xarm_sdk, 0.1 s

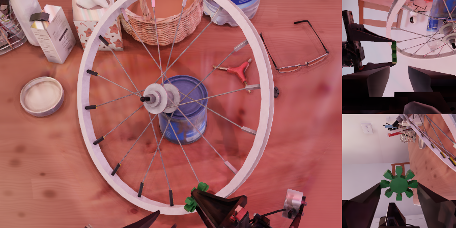R 203 -30 206, 65 75 -11, -7 -9 -99, 50. L 170 25 215, 76 -66 0, 65 75 -8, 31. Camera -7 -15 844, 50 4 -87, -1 -100 -5
right.set_servo_cartesian([202.5, -30.4, 206.5, -96.6, -0.4, -41.0])
right.set_gripper_position(484)
left.set_servo_cartesian([169.7, 25.3, 214.8, -91.2, 85.4, -132.1])
left.set_gripper_position(297)

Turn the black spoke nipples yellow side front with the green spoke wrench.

right.set_servo_cartesian([206.5, -22.6, 216.2, -94.7, 0.0, -40.9])
right.set_gripper_position(71)
left.set_servo_cartesian([169.6, 25.4, 214.8, -90.1, 85.3, -131.1])
left.set_gripper_position(294)
